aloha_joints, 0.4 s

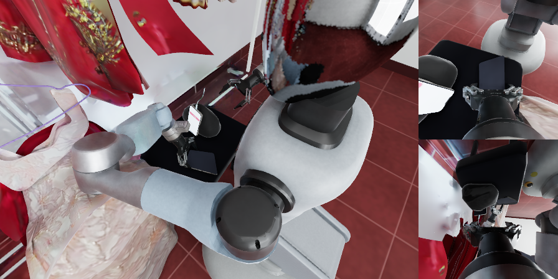R joints -143 11 80 99 -121 -32 56, 334 -296 609, 36 87 -33, -93 34 -11, 103. L joints 155 80 -94 -75 -19 -13 64, 348 -62 422, -38 -15 -91, -35 94 0, 104. Camera -5 327 1297, 33 -48 -81, -83 -56 -1
[2.708, 1.393, -1.637, -1.315, -0.328, -0.219, 1.111, 1.00, -2.492, 0.193, 1.394, 1.730, -2.113, -0.557, 0.973, 1.00]

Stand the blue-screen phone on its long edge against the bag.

[2.698, 1.382, -1.637, -1.342, -0.330, -0.202, 1.109, 0.61, -2.492, 0.193, 1.394, 1.730, -2.113, -0.557, 0.973, 1.00]
